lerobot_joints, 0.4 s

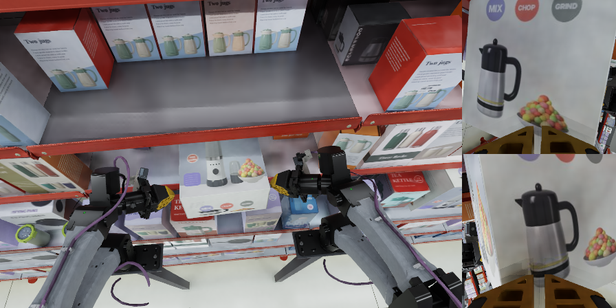R joints 12 34 19 -29 -48 58, 155 -151 126, 31 82 -47, -23 -42 -88, 3. L joints -7 33 19 -35 51 -54, 148 160 121, 31 -83 -47, 26 -41 88, 1. Camera -155 -6 840, 51 -3 -86, -8 -100 -2
{"right_j1.pos": 12.1, "right_j2.pos": 34.4, "right_j3.pos": 19.1, "right_j4.pos": -29.5, "right_j5.pos": -47.7, "right_j6.pos": 57.5, "right_grip.pos": 3, "left_j1.pos": -7.2, "left_j2.pos": 32.8, "left_j3.pos": 18.6, "left_j4.pos": -34.8, "left_j5.pos": 51.2, "left_j6.pos": -54.2, "left_grip.pos": 1}

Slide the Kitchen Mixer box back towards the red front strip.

{"right_j1.pos": 35.3, "right_j2.pos": 21.9, "right_j3.pos": 22.7, "right_j4.pos": -49.3, "right_j5.pos": -24.9, "right_j6.pos": 71.3, "right_grip.pos": 0, "left_j1.pos": -28.3, "left_j2.pos": 21.7, "left_j3.pos": 23.5, "left_j4.pos": -53.4, "left_j5.pos": 29.9, "left_j6.pos": -65.4, "left_grip.pos": 0}
